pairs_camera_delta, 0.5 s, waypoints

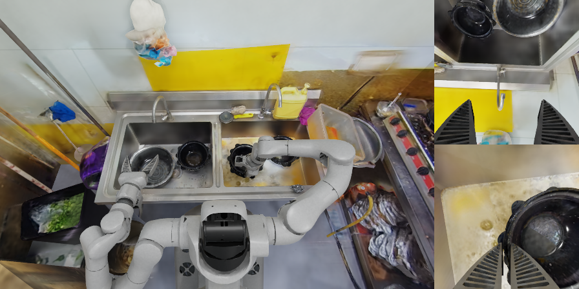R 169 168 1305, -8 41 91, 12 -90 42, 11. L -323 59 982, -1 -61 79, -100 4 2, 119. Camera 1339, 1 -51 -86

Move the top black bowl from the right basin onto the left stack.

R: position x=+6 y=-37 z=-59 rotation rx=+10.7 ry=+1.3 rz=+0.1 grip=-11 | L: grip=-1
